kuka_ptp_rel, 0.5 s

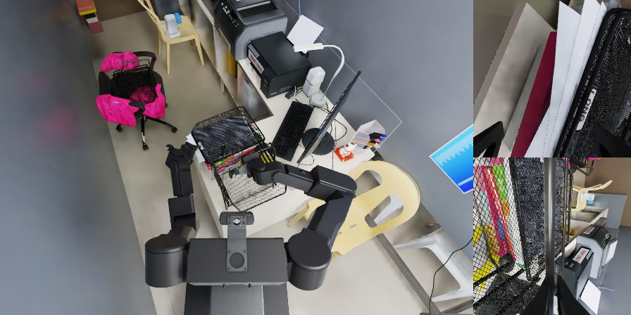R joints -63 33 66 -119 -15 34 68, 442 -32 305, 76 36 -54, 49 23 84, 6. L joints 31 -1 9 82 40 48 -72, 561 220 126, 59 -39 -70, 58 -39 71, 79. Camera -105 2 1251, 50 0 -87, 0 -100 0

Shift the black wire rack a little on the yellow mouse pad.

R: PTP_REL {A1 -1.31, A2 -0.17, A3 -0.42, A4 -0.98, A5 -2.96, A6 0.63, A7 1.55}
R: GRIP(0.0)
L: GRIP(79.3)
